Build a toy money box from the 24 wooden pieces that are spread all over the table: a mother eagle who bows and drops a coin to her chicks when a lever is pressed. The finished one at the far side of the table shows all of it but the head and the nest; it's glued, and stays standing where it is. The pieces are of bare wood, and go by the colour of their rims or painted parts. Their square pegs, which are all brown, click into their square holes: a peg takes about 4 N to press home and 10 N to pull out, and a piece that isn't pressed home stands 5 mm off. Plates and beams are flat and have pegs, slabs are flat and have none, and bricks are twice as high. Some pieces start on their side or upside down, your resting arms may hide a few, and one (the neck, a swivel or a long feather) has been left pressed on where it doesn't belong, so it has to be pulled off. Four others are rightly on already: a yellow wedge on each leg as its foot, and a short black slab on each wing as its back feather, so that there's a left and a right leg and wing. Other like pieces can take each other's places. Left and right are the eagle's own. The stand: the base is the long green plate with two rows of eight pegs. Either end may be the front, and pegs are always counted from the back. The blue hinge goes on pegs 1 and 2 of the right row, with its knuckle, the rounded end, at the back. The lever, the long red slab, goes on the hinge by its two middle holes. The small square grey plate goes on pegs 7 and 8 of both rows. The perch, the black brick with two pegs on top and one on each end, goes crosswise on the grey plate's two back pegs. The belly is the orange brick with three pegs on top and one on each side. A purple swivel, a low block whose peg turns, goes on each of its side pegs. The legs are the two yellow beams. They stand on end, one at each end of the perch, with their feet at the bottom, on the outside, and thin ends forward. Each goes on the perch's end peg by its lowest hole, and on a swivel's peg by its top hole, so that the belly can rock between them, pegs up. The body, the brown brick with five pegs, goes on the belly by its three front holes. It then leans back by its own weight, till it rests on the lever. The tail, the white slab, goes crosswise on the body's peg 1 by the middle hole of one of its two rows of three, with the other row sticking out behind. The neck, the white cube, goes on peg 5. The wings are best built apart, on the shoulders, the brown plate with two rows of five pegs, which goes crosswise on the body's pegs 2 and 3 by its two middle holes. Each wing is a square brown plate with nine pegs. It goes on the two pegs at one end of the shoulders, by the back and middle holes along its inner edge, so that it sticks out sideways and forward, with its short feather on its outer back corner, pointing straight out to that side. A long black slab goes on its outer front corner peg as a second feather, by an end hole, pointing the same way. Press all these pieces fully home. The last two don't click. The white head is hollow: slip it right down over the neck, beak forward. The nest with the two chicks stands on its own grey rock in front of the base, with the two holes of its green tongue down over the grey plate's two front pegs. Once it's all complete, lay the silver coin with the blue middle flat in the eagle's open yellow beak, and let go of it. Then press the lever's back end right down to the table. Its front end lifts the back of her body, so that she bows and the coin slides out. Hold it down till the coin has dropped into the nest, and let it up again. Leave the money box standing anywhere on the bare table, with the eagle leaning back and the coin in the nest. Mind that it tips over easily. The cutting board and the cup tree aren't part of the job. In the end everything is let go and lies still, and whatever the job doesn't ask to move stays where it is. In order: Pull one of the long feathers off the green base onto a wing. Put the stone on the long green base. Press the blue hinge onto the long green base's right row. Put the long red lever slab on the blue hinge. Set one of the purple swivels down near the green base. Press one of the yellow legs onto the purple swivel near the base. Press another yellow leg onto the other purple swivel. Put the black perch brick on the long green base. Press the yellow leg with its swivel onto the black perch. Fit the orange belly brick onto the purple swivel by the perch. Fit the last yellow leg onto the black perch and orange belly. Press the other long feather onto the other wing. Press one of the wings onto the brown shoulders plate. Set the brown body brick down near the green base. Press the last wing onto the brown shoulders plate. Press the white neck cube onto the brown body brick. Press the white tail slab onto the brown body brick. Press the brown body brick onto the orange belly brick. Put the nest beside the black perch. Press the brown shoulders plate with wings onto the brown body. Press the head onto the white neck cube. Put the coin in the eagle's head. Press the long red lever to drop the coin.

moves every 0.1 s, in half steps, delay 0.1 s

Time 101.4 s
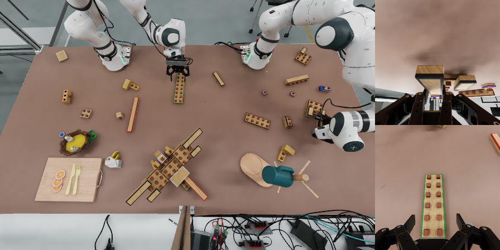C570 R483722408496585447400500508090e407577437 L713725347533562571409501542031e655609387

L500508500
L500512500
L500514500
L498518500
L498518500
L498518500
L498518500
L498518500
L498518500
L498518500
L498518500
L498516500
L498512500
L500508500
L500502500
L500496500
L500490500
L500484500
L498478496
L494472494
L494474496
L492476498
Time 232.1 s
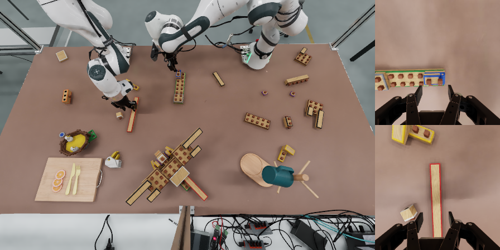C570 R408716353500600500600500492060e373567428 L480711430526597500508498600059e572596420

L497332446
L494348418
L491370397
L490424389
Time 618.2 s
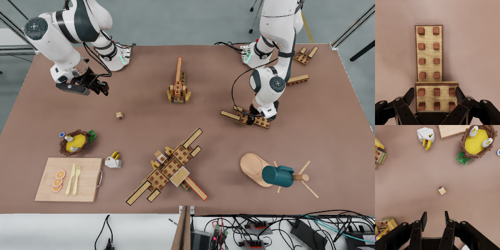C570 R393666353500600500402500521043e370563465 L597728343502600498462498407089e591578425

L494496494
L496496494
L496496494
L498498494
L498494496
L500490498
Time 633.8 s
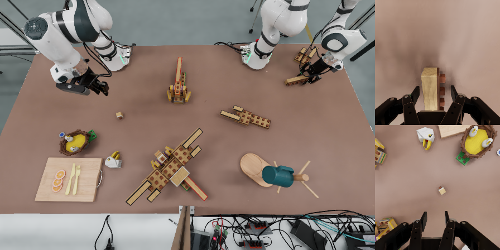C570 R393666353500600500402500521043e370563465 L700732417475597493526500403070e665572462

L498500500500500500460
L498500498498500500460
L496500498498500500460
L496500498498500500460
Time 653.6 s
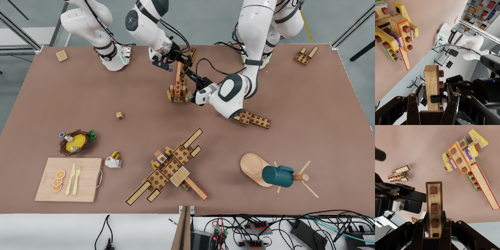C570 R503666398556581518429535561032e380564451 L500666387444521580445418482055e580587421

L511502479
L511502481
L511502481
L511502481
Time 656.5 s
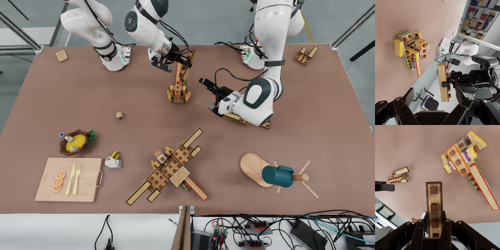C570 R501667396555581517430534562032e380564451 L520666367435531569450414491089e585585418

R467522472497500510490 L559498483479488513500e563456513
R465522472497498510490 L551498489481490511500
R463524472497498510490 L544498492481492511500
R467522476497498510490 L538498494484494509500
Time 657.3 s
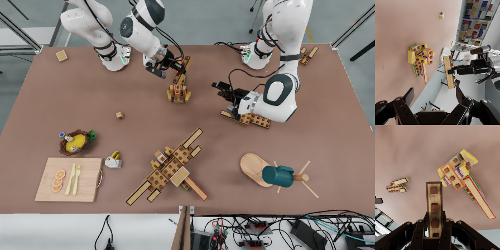C570 R494671390551585514430532564032e380564450 L532667360427537558455411499089e593579420

R481514487500496506490 L526496501490498507500
R483514487500496506490 L526496501490498507500
R484514491500496506490 L522496503492498506500
R488512493500496506490 L516496505492498506500
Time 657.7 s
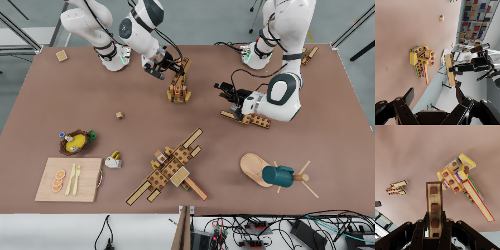C570 R492672388550585514430531564032e380564450 L535667358426538556455411501089e594578420

R492510498502496504490 L512494507494500506500
R494508498502496504490 L510494509494500506500
R494508498502496504490 L509494511494500506500
R494508498502496504490 L509494511494500506500
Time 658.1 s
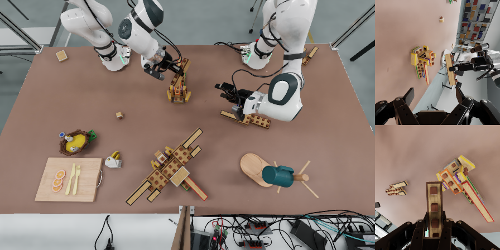C570 R491673388550586514429531564032e379564450 L536667358426538555455410502089e595578420

R498506498 L507494510496500504500
R502504498 L504492508
R506502500 L500494504
R508502500
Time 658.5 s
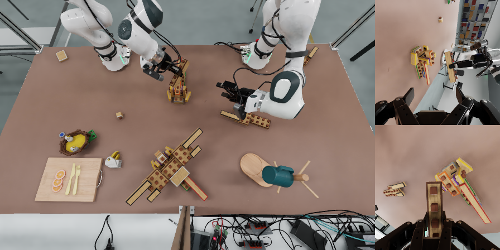C570 R489673387548587514428529563032e379564449 L537666359425538554457410504089e598576421

R510500501
R510500501 L498506498
R510500501 L500506498
R508498498 L500506496
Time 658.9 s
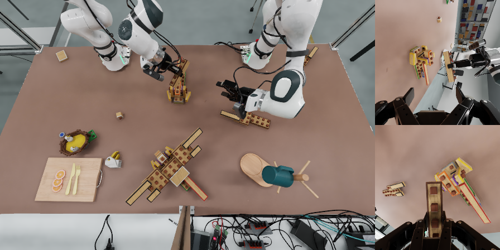C570 R490674388548587515428529563032e379564449 L537666360425538554458409504089e599576422

R506498498 L500506496
R504498498 L500506496
L500506496
L500506496
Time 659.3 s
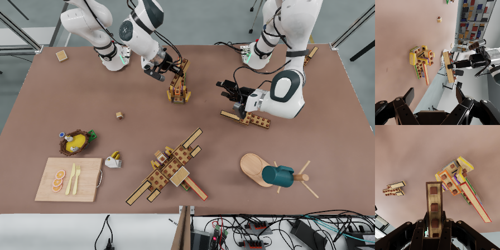C570 R491674387548586515428529563032e380564448 L537666360425538554458409504089e599576422

L500506496
L500504496
L500502496
hold
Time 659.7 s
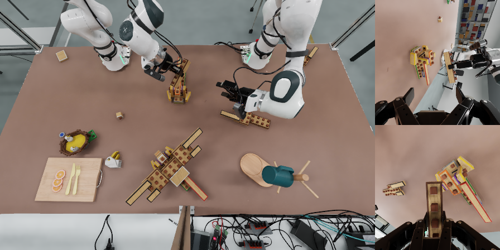C570 R491674388548586515428529563032e380564448 L537666360425538554457410504089e598576421

L498498496
L498496496
L498496496
hold
hold
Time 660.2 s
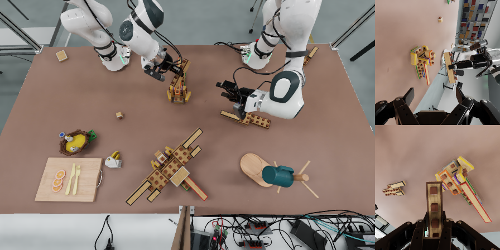C570 R491674388548586515428529563032e380564448 L537666359425538554457410504089e598576421

R477514483498500506490 L527504487492496502500
R456528464497502510490 L553506475484492503500
R439540449497504514490 L576510464478488503500
R444540457497504510490 L569508474480490503500
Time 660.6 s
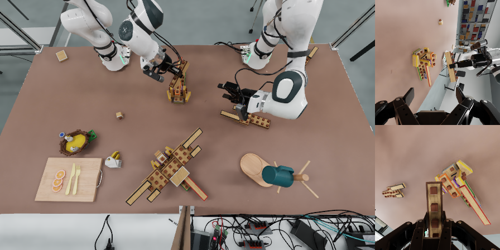C570 R488675385546588514427528562032e380564447 L540667356424541551457410508089e599576421

R438546457499502512490 L571508482480488505500
R434548455499502512490 L573506486478488505500
R428552450497502514490 L579504486474488505500
R440542459497502512490 L562496497480490505500
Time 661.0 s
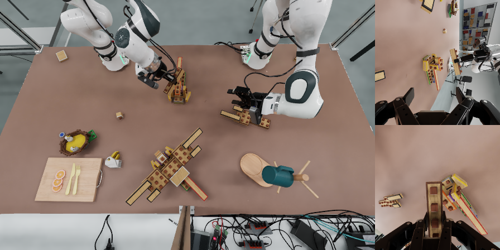C570 R480680378541591512426525563032e379564444 L552670349422547542456412516089e601575421

R440544459497504512490 L566492499480490505500
R438546457497504514490 L568494500478490505500
R430550450497504514490 L578498494476490505500
R442542459497504510490 L562496501480490505500e576468532
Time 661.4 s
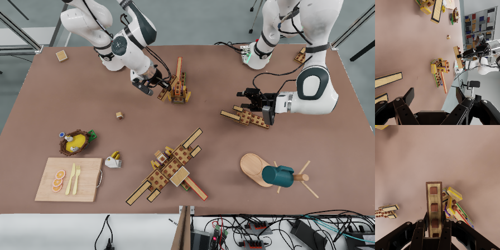C570 R473685372535593511426521564032e379565441 L561671345421551535454414523089e605573422

R440544457497504510490 L564498503480490505500e582468534
R438546455497504512490 L568498504480490503500
R432550450495504514490 L576498504476492503500
R446542459497504512490 L558494509482494503500
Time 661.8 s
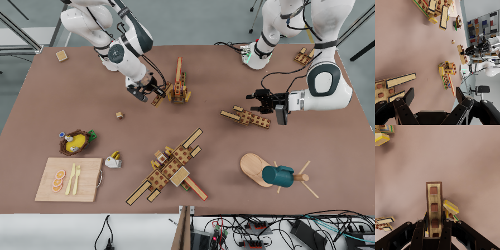C570 R463691364529595508426517565032e379566436 L575673341421557524451419531089e612570424

R444542457497504510490 L562494509480494503500
R442544455497504512490 L566498509480492501500
R437546447497504512490 L574502508476492501500
R450538457497502510490 L557498513482494503500
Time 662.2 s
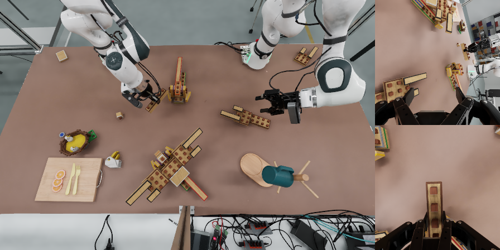C570 R454697357522597506426512566032e379567432 L587674338423562515447424537089e619568427

R450540453498502508490 L559496517482494503500
R451540449497502510490 L563498517480494501500
R443544443497504512490 L571502514478494499500
R454536454498504508490 L551496517482496503500
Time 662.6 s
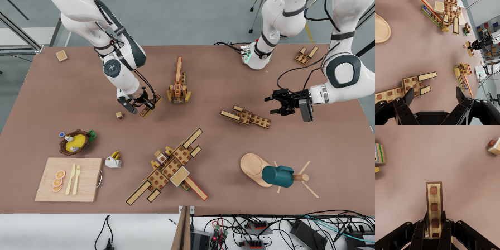C570 R446702352516599504426510566032e378568427 L598675337425565508443429542089e625566430

R454540452498504508490 L553496521482496503500
R451542449497504510490 L559498521480496501500
R443546445497504512490 L569502522478496497500
R454540454498502508490 L549498523482496501500e577496562
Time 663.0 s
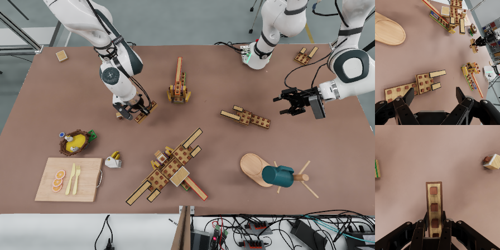C570 R436708344509600502427506568032e378571421 L612677337429570500438437546089e634565435

R460544456498502508490 L549496525482496501500e575498566
R462550458498502508490 L553498525480498499500
R458556456497504510490 L563502525478498495500
R470546466498502508490 L543498522482498497500
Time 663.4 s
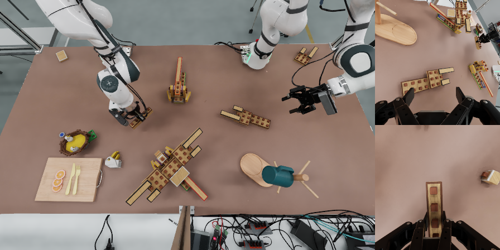C570 R428714337503600500428503569032e378574416 L624678338432573493434444549089e641565441

R481546475 L543496526482498497500
R491546484500502504490 L546496530482498495500
R495548486498502504490 L556498533480498493500
R497538490 L539496528482500497500
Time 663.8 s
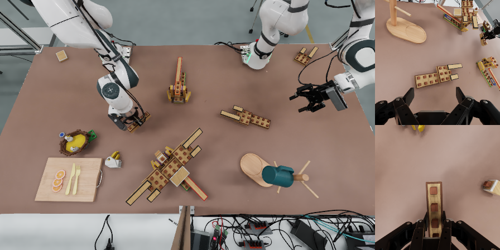C570 R424720333500600499428500570032e378577411 L636679340437577487429451551089e646565446

R500526494 L540494532482500495500
R502514496 L542496534482500493500
R502504496 L554500537481500489500
L534496532482500495500
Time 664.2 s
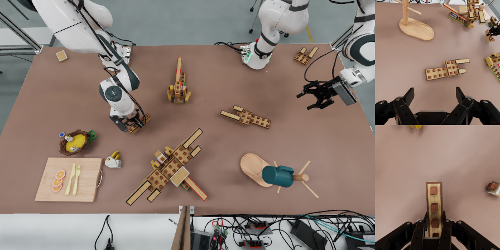C570 R424724333499600499429500570032e379579408 L648680343443580482426459553089e649565452

L534496536484500495500
L538496540484500493500
L548496543483500489500
L530494536484502491500
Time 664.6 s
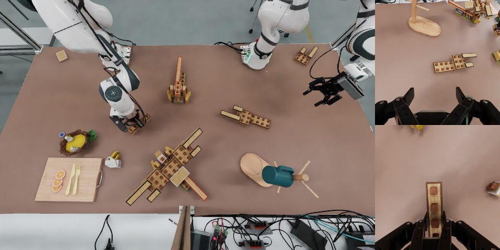C570 R424724332499600498429500570032e379579408 L657681347447582479423465554089e652566457

L530492540484502491500e512512577
L532494544485502489500
L541496550485502487500
L526496539486502491500
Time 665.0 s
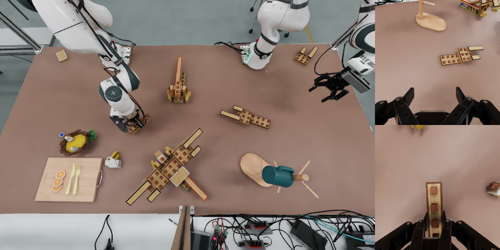C570 R424724332499600498429500570032e379579408 L669682354455586476420473554089e652567464

L526494543486502491500
L528494547487502489500
L535496556487502485500
L520494543487502489500
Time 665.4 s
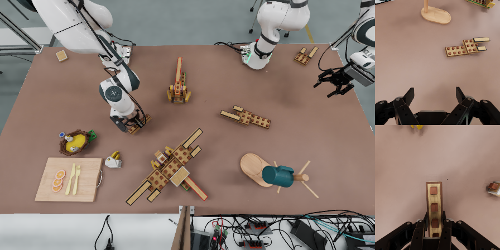C570 R424724332499600498429500570032e379579408 L679683361461588474419480555089e651567470

L518492547487504489500
L517494551489504489500
L527496559489504485500
L514494545489504489500
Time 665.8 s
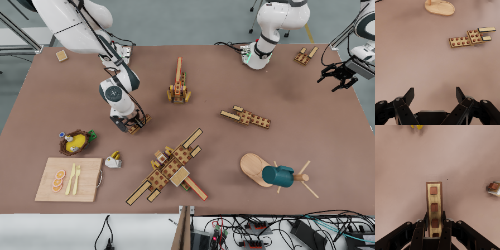C570 R424724332499600498429500570032e379579408 L688684370467591474418486555089e649568476

L513494549489504489500
L513496553491504487500
L519498563491504486500
L508496546491504487500
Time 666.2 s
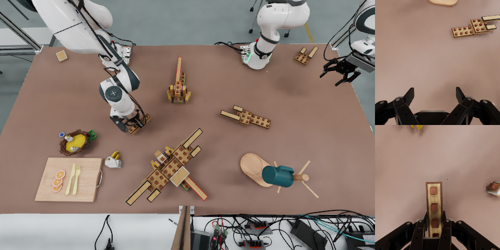C570 R424724332499600498429500570032e379579408 L695684380473593474417491555089e647569481

L505498550491504489500
L505500554493506488500
L511502563493506486500
L502500546493506488500
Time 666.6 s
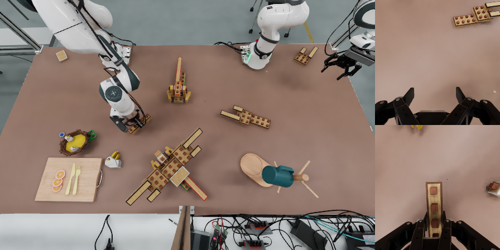C570 R424724332499600498429500570032e379579408 L702686390479595476417495555089e643570486

L499500550493506488500
L497504554495506488500
L503506564495506486500
L496504546493506490500
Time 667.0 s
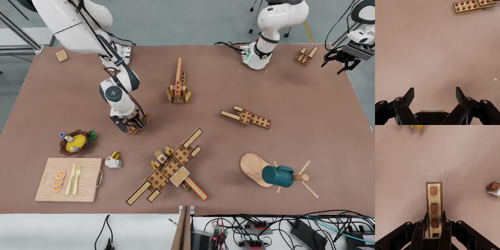C570 R424724332499600498429500570032e379579408 L706687399483596478417498556089e640570489

L494506548495506490500
L491508552495506488500
L495514562497508488500
L490510544495506490500
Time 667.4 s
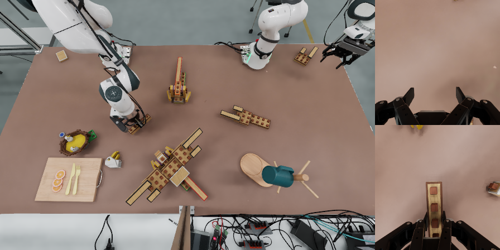C570 R424724332499600498429500570032e379579408 L710690412488598482418501557089e635571492

L490512546495506490500
L490516548497508490500
L491522558499508488500
L488518539495508490500
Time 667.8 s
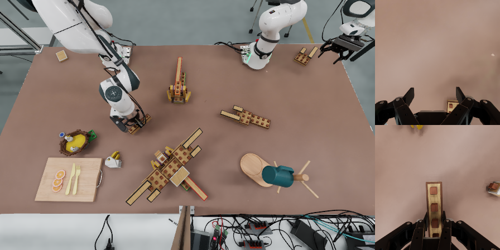C570 R424724332499600498429500570032e379579408 L713693424492599486418501558089e630572494

L486520541495506490500
L486524545497508490500
L485528555499508490500
L484522537496508492500
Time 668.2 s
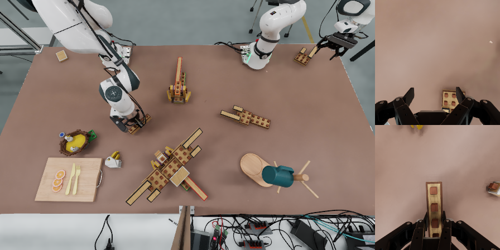C570 R424724332499600498429500570032e379579408 L714696435495599491419501559089e627572494

L484528537496508492500
L486532539498508492500
L485540549500508492500
L486534535500506494500e485508513
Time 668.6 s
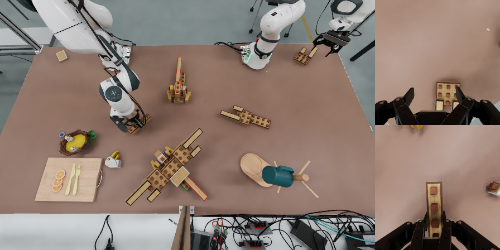C570 R424724332499600498429500570032e379579408 L714700444497600493420501560089e624572495

L484540535502506494500e494504506
L486542529502508496500
L487542525502508496500
L487540521502508496500
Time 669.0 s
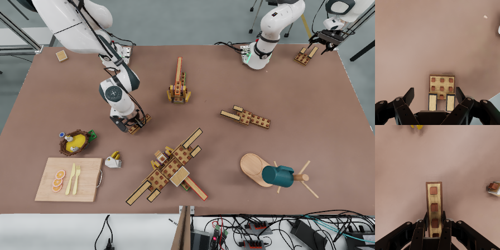C570 R424724332499600498429500570032e379579408 L714705455498600497421500561089e623573495

L487534511502506496500
L488532501500506496500
L486530495500506496500
L486530491498508498500
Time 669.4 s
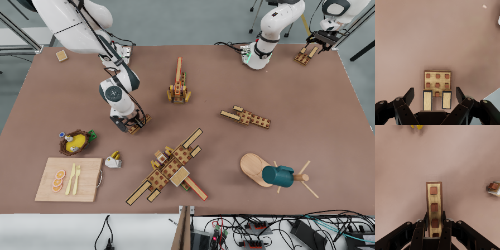C570 R424724332499600498429500570032e379579408 L714709460499600500421499561089e626571493

L487528487498508498500
L487526485498508498500
L489526481496506498500e518502503
L489526477496506498500e518502505
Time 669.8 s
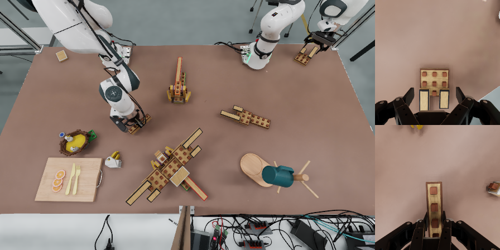C570 R424724332499600498429500570032e379579408 L713712463499600502421498562089e627570491

L489520473496506498500
L492514470496506498500
L494508468496504498500
L494508468494504496500
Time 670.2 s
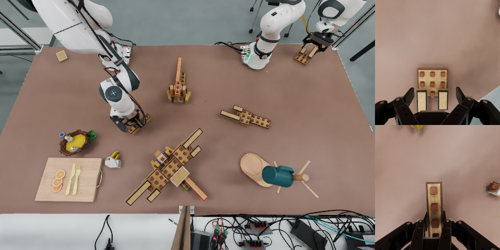C570 R424724332499600498429500570032e379579408 L713714464498600502422497563089e629570491

L494508468494504496500
L494508468494504498500
L491508472
L491504478
